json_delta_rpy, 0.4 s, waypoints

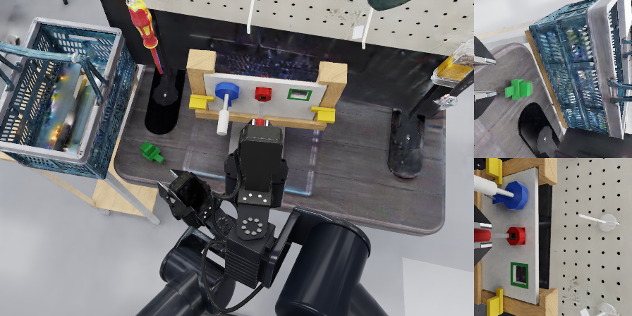R 468 61 304, 90 9 -42, 10 -99 0, 14. L 423 230 60, 47 75 -46, 85 -52 1, 28. Camera 231 46 857, 32 7 -94, 21 -98 0

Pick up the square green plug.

{"right": {"position": {"x": 0.5, "y": -0.1, "z": 0.7}, "rotation": {"roll": 0.5, "pitch": -0.4, "yaw": 0.0}, "grip": 0.00}, "left": {"position": {"x": 37.0, "y": 13.3, "z": -14.9}, "rotation": {"roll": -0.8, "pitch": 1.6, "yaw": 3.0}, "grip": 0.26}}
